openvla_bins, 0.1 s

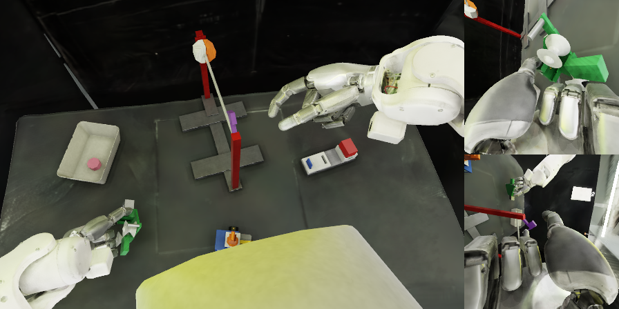R 86 -58 516, -78 61 14, 14 39 -91, 52, tips -55 -65 201, -52 -127 200, -27 -77 97, -7 -79 92, 11 -86 82. L -252 150 720, 69 -26 68, -48 53 70, 45, tips -52 67 197, -53 124 198, -27 78 98, -6 80 93, 13 86 84. Camera 800, 0 -42 -91

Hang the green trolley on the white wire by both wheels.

128 132 126 137 128 121 146 128 128 128 128 128 128 128 128 128 128 128 128 128 128 128 131 128 128 123 133 117 0 128 128 128 128 128 128 128 128 128 128 128 128 128 128 128
